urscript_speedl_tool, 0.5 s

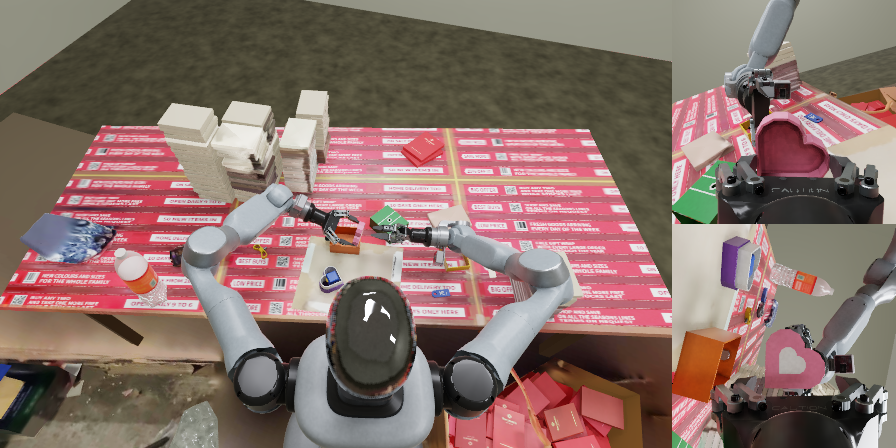R 106 1042 680, -99 -3 11, 0 -96 -30, 90. L 56 1056 675, 90 36 -26, -37 27 -89, 76. Camera 1192, -1 83 56, 100 2 0

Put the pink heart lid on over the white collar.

speedl(in_tool([0.004, 0.001, 0.049, 0.00, 0.00, 0.00]), a=5) # right
rq_move(25) # right
speedl(in_tool([0.000, 0.000, 0.000, 0.00, 0.00, 0.00]), a=5) # left
rq_move(166) # left
